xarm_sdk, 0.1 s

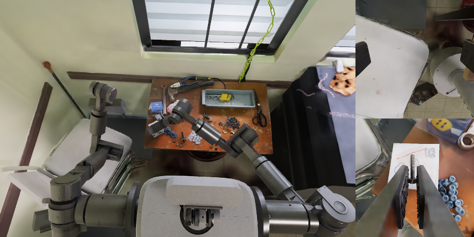R 439 182 118, 22 34 -91, 58 -80 -16, 7. L 482 424 149, 2 0 -100, 1 -100 0, 94. Camera 14 54 1251, 39 1 -92, 4 -100 0
right.set_servo_cartesian([439.5, 181.9, 117.7, -170.3, -22.0, 32.0])
right.set_gripper_position(65)
left.set_servo_cartesian([482.5, 424.3, 148.7, 179.9, -1.4, 0.5])
left.set_gripper_position(849)

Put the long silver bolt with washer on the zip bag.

right.set_servo_cartesian([439.3, 186.4, 107.8, -170.2, -21.9, 32.0])
right.set_gripper_position(27)
left.set_servo_cartesian([484.6, 425.2, 149.9, 179.9, -1.4, 0.6])
